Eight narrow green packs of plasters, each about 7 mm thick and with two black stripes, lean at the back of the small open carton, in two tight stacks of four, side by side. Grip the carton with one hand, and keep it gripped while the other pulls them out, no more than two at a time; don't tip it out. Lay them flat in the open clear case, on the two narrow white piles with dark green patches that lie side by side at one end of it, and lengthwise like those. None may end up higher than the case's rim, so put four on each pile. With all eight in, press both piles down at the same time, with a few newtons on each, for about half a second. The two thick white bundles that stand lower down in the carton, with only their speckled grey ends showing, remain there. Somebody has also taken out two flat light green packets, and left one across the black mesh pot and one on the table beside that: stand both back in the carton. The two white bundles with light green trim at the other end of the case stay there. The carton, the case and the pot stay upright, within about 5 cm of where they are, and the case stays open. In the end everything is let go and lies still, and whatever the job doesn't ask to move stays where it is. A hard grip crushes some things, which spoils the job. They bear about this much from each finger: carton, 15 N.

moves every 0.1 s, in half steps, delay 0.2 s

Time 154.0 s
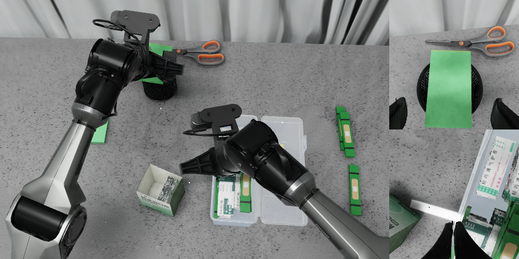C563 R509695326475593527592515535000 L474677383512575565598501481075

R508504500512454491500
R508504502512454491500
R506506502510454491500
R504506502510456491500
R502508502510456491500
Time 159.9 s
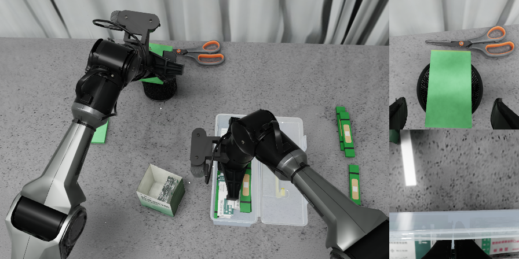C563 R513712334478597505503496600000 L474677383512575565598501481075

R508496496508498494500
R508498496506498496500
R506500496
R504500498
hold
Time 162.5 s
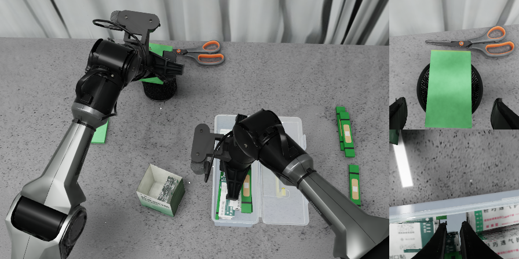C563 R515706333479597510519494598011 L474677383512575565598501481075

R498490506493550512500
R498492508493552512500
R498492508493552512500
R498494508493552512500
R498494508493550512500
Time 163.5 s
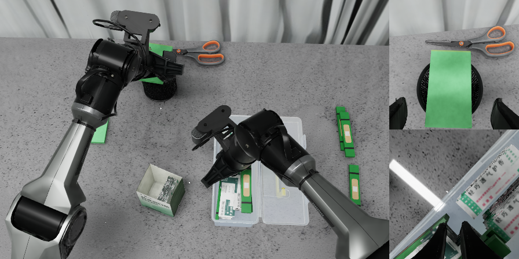C563 R516706331477596514577509563011 L474677383512575565598501481075

R496500504491550513500
R496500506491550513500
R496500504491550513500
R496500504491550513500
R496500504491550513500
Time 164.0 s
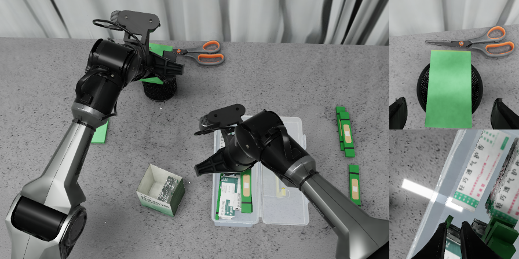C563 R515706329477596516593517533011 L474677383512575565598501481075

R496500504491550513500
R496502506491546513500
R496502506491542511500
R496506506490528507500
R496512508490516505500
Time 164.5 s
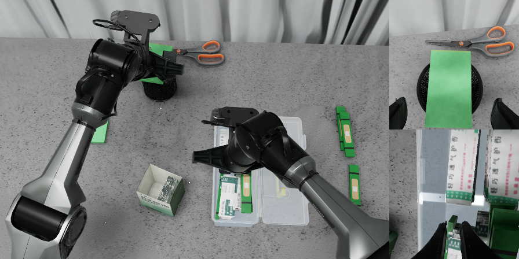C563 R514707328477596516597524500011 L474677383512575565598501481075

R497514510492508504500
R499514512492504502500
R501512512494502502500
R501506512
R503504510
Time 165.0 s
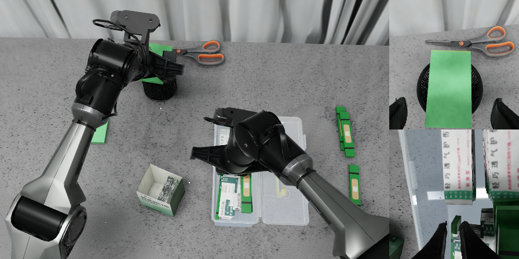C563 R513709327476596513596525492011 L474677383512575565598501481075

R503500510
R503500510
R503500510
R503500510
R502500508
R502500504
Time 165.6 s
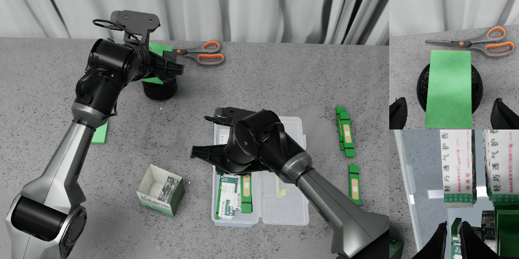C563 R513710328476596512596526492011 L474677383512575565598501481075

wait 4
R498502500
R498504498
R496504496498500500500
R494506494
R494510494
R496512496
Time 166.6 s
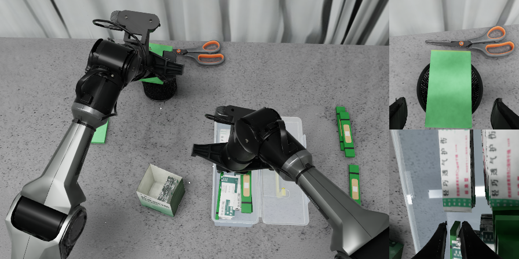C563 R513710328475596512596526491011 L474677383512575565598501481075

R496514496
R496516496
R496518496
R496518496
R496514496
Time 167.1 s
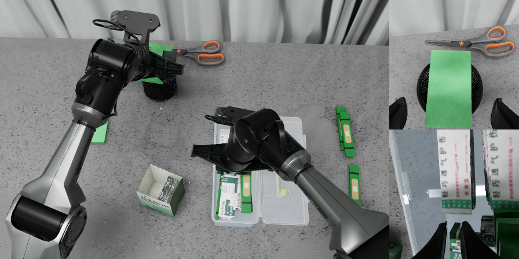C563 R513711328475596511596526491011 L474677383512575565598501481075

R496510494
R496508494
R496508494
R496506496
R498504496
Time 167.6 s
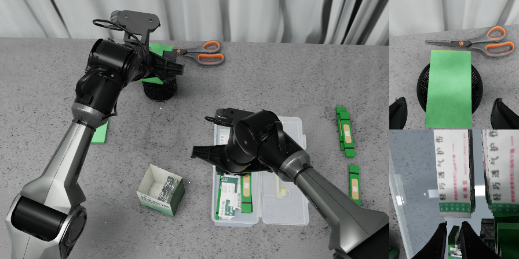C563 R513713329475596512596526491011 L474677383512575565598501481075

R500502496
R500502496
R500502496
R500500496
R500500496
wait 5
R500498500
R500498498
R500498494
R500498494
R500498496
R500498498500500500489
R502498498500500500489
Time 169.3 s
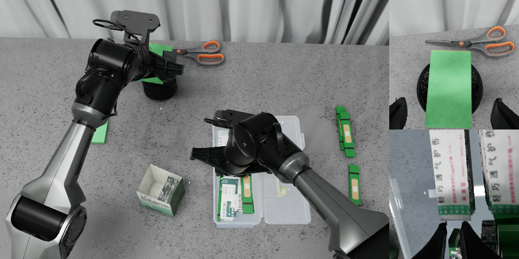C563 R513713328475596512596526491011 L474677383512575565598501481075

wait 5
R500498502
R500494504
R500490506
R500484508
R499480510
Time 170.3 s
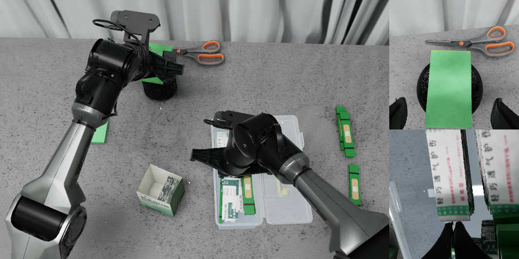C563 R513713327476596511596525491000 L474677383512575565598501481075

R499480512
R499480514
R499484514
R499488514
R499490514
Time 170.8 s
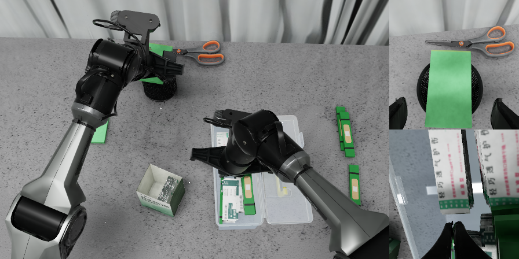C563 R513710326476597509597525492000 L474677383512575565598501481075

R499492514
R499492514
R499494512
R501498510
R500500508
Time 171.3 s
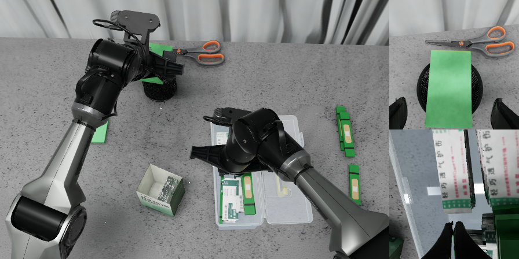C563 R513709327476596510596525492000 L474677383512575565598501481075

R500502504
hold
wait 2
R500502498502496500514
R500504494504492500511
R500504492506490498507
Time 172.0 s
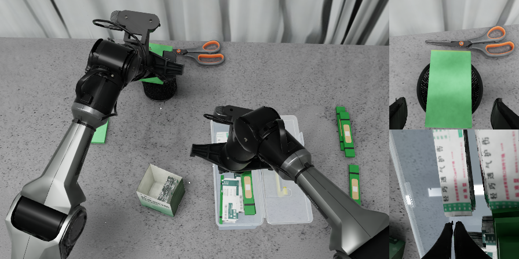C563 R513709328475596511596526492004 L474677383512575565598501481075

R501504490504490498500
R499502490502492498500
R499502490500494498500
R499504490
R499508490
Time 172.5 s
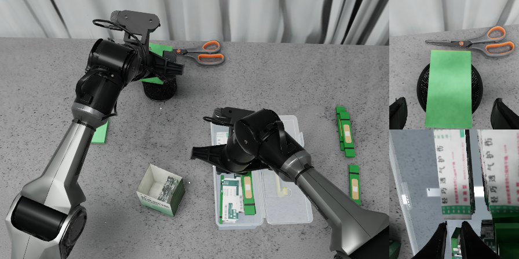C563 R513711328475596511597526496011 L474677383512575565598501481075

R500510492
R498510492
R500506492
R502504492500498498500
R504502492500500496500
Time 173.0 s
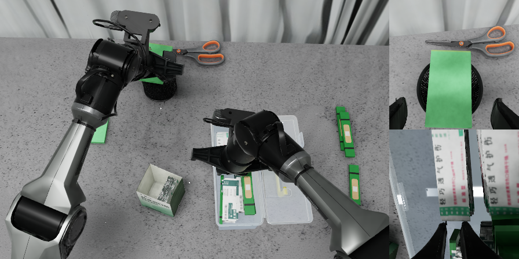C563 R513712328475596511597525496011 L474677383512575565598501481075

R506502494
R508500494
R508500494500502496500
R506500492
R506500492
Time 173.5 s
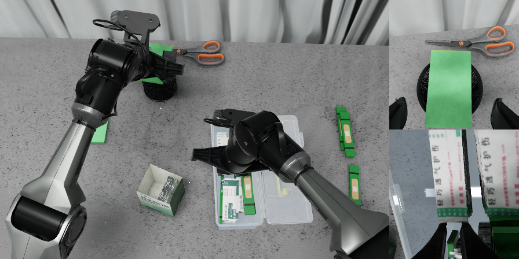C563 R514712328476596512597525496011 L474677383512575565598501481075

R501500490500500494500
R499500488
R499502488
R497504488
R499506488
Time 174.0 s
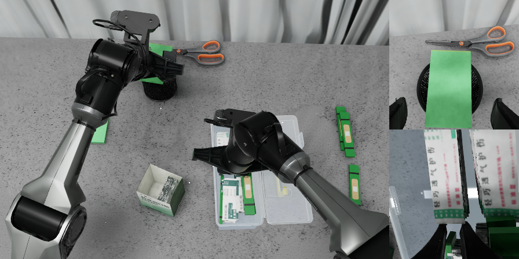C563 R514712328478597512597523495011 L474677383512575565598501481075

R499506490
R501506488
R501504486
R501504484
R499500486
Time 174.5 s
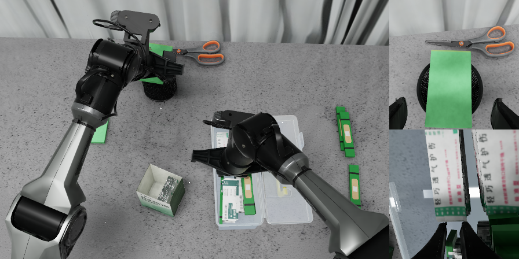C563 R514713327478597512597523495011 L474677383512575565598501481075

R499498488
R499498488
R501500488
R501500488
R499500490
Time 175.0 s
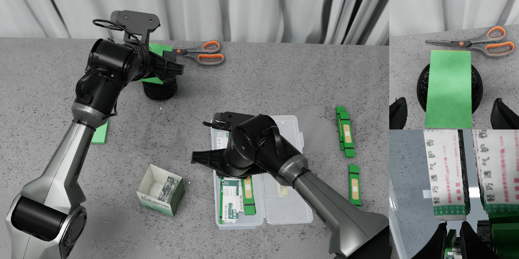C563 R514713327478597512597523494011 L474677383512575565598501481075

R500500492
R502500494
R502502496
hold
hold
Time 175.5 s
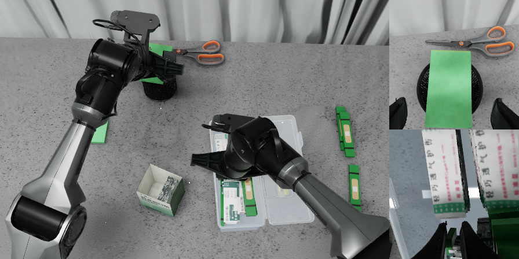C563 R514713326479597512597522495011 L474677383512575565598501481075

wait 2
R502500496496500500500
R504500496
R506500498498500498500
R506500500
R506498500500502498500
R508498500
R510498499502502496500
R510498499
R510498499
R508500500502502498500
R506500498
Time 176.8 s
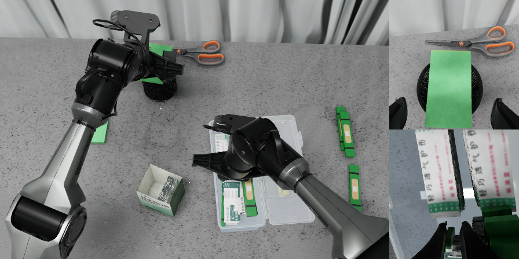C563 R515712325480597513598521494011 L474677383512575565598501481075

R506500500
hold
hold
hold
hold
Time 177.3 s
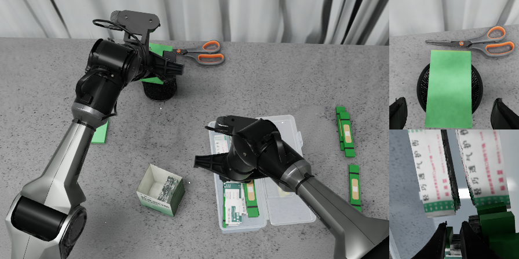C563 R516713325481597513598520494011 L474677383512575565598501481075

hold
R500500504
R498500506
R496500506500498502500
R492500504498496504500
R488500505498494506500
R486500503496492508500
R486502503496492508500
R486502505496494508500
R488502505498496506500
R490502505
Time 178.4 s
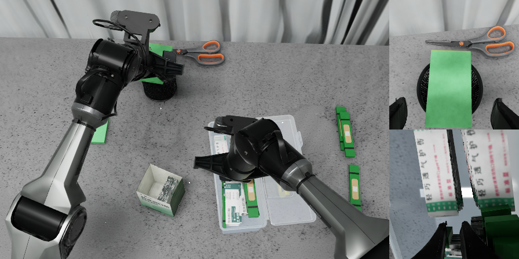C563 R515712325479597512598522498011 L474677383512575565598501481075

R492502504
R492502504
R492502504
R492500504
R496500502
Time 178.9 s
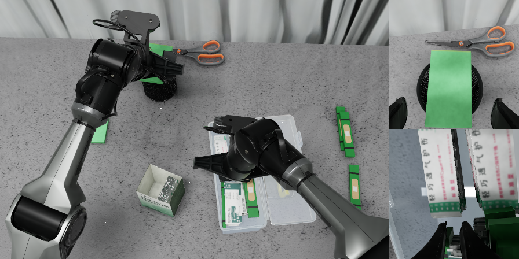C563 R515713325477597511597523499011 L474677383512575565598501481075

hold
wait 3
R500498498500498498500
hold
R502498496
R502498496
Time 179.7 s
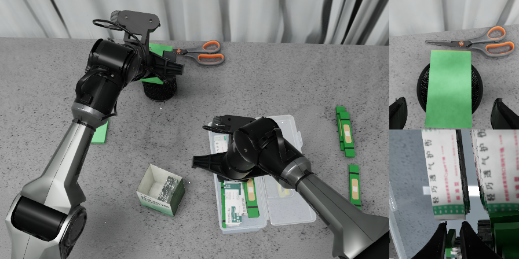C563 R514713325476597511597524499011 L474677383512575565598501481075

R504500496
R504500496
R506500496500500496500
R508500498
R508500498500500494500
R508498498500500494500
R510498497500500492500
R508500498502500494500
R506500498
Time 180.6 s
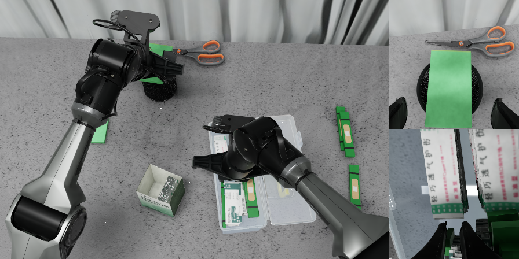C563 R515713325478597510597522499011 L474677383512575565598501481075

R504502498
R504500498
R504500500
R504500502
R502500504
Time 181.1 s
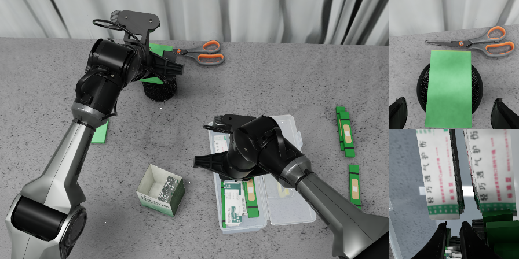C563 R515713325479597511598521499011 L474677383512575565598501481075

R500498506
R500500506
hold
hold
hold
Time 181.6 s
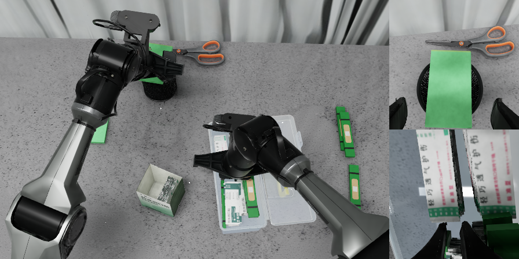C563 R515713326479597511598521499011 L474677383512575565598501481075

hold
R500498500
R498498498498500502500
R494498498498498504500
R492500496498498506500
R492498496500498508500
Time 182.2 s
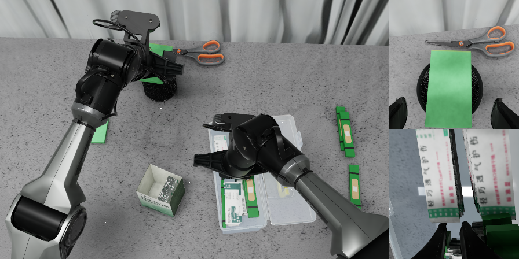C563 R515712326480597511598521499011 L474677383512575565598501481075

R490498497501498510500
R490498499501498510500
R492498498501498510500
R496496498500500508500
R498496498
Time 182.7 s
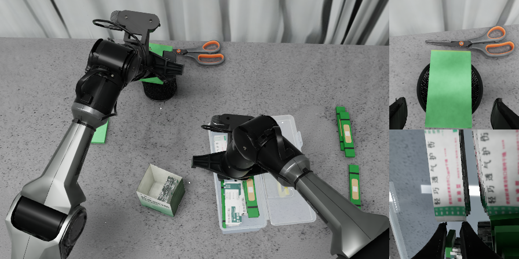C563 R514713326476597510597524501011 L474677383512575565598501481075

R498496500
R498494500
R498496500
hold
hold
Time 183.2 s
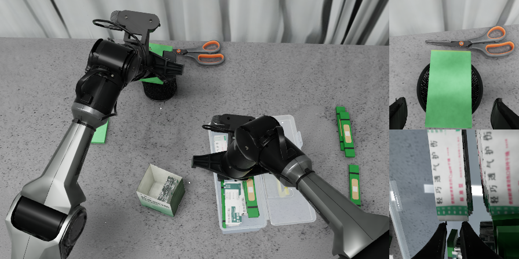C563 R513713325474596510597526501011 L474677383512575565598501481075

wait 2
R500500498
R500500496
R500500496
R500500494
R500500492
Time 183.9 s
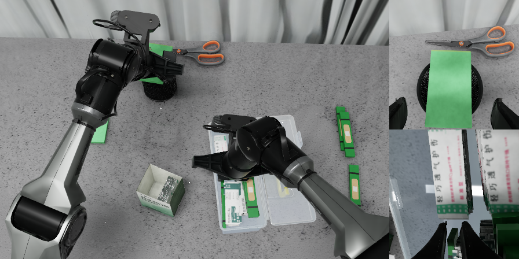C563 R514713325474596510596526501011 L474677383512575565598501481075

R500500492
R498500492
R497500490
R497502488
R497502486
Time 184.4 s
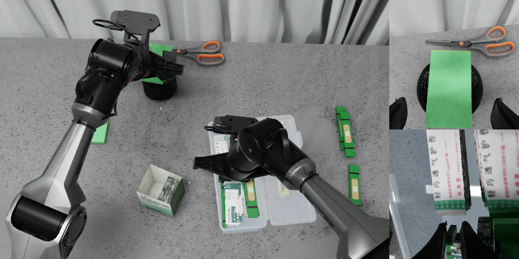C563 R514712324473596511596527501011 L474677383512575565598501481075

R497504488
R497504486
R497504488
R495504490
R495506490
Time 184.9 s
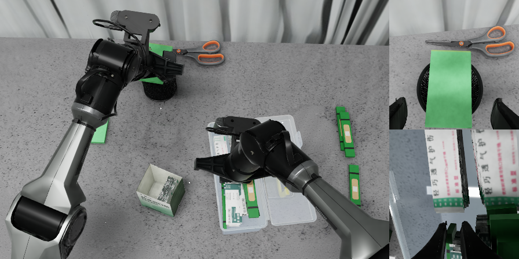C563 R515712324473596512596527501011 L474677383512575565598501481075

R495506490
R496504492
R498504492
R500506496
R502504498
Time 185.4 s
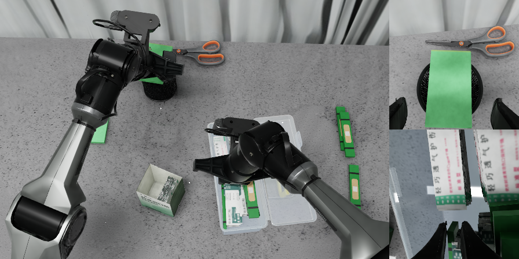C563 R514712323473596511596527501011 L474677383512575565598501481075

R502504498
R502504498
R502504500
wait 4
R502502500498498498500
R502504500
R500502502494498498500
R500502504494498498500
R498504502492496498500
R500504502492496498500
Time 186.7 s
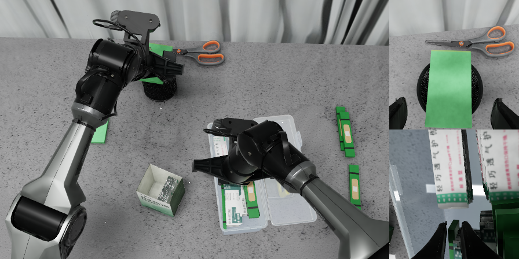C563 R513712323474596510596526501011 L474677383512575565598501481075

R500506502494498500500
R500508502494498500500
R500508502
R500510502494500498500
R500510502
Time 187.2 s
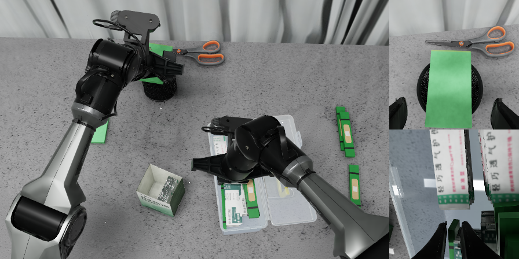C563 R513712323474597505597526502011 L474677383512575565598501481075

R502508502
R502508502
R502510500
R502508502
R502508502
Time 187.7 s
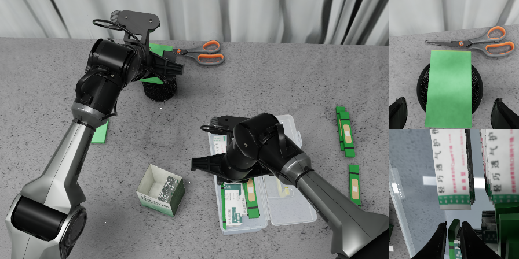C563 R513712323475597504597525502011 L474677383512575565598501481075

R502508500
R502508500
R502506502
R502502500
R502500500500500502500
R500496502
R500496502500500504500
R500494500500500506500
R500496500
R502496500
R502496500
R500496500
R500496500
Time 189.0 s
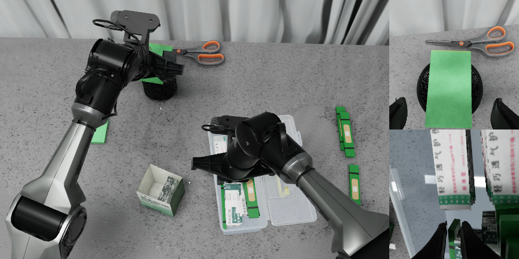C563 R513712323473596503596527502011 L474677383512575565598501481075

R502496500
R500496500
R500496500
hold
hold
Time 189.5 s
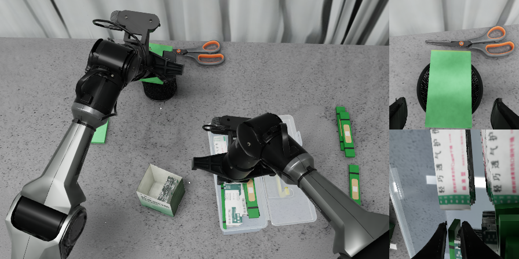C563 R513712323473596503596527502011 L474677383512575565598501481075

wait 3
R500496500
R500494502
R500494502
R500492502
R500492502
R500492502
R498492504
R498492506
R498492506
R498494506
R498494504
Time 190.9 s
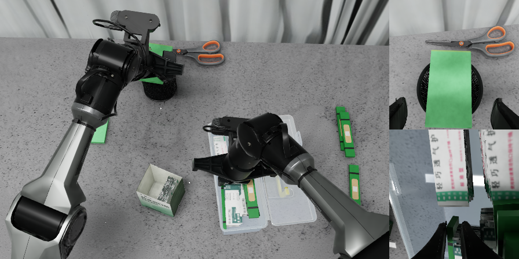C563 R514712322473596502596527502011 L474677383512575565598501481075

R498496504
R498496502
hold
hold
hold
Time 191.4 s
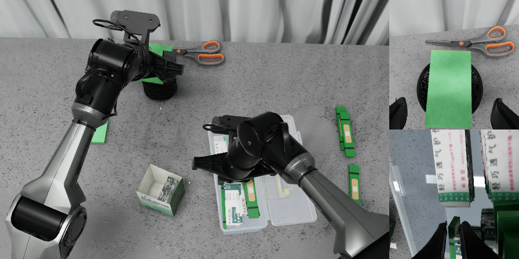C563 R513711323473596503596527502011 L474677383512575565598501481075

hold
R500498502502500496500
R502496504506498494500
R506494506511496489500
R508494508513494485500
R506496506515492483489
R508498506515492481489
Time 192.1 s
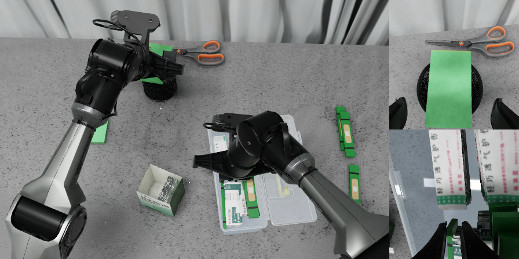C563 R515710324476597507597523503011 L474677383512575565598501481075

R510500503513492479500
R512502503511492479500
R510508501507494484500
R508514502505496488500
R504518500504498492500
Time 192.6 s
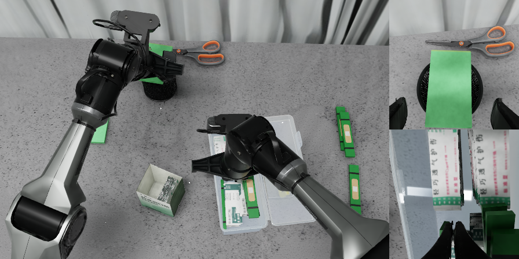C563 R516709325486598513599512509000 L474677383512575565598501481075

R504524500502498492500
R504526500502498494500
R504526502502498494500
R506522502502498494500
R508518502502496494500
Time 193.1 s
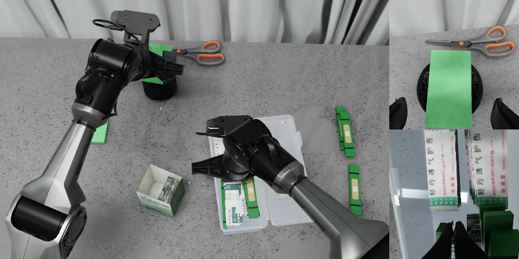C563 R517710325488598514599511509000 L474677383512575565598501481075

R508518502502496494500
R508516502502496496500
R510514501502496496500
R510512501502496496500
R510508503502496496500
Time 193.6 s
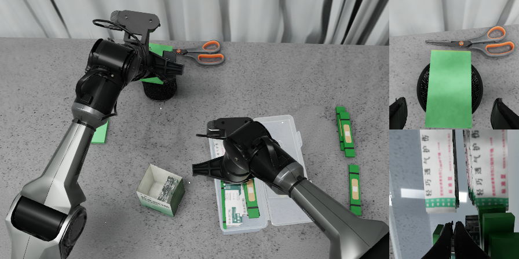C563 R517712324489598514599510509000 L474677383512575565598501481075

R510508505502496496500
R510508505
R508506504
R508508504
R508508504
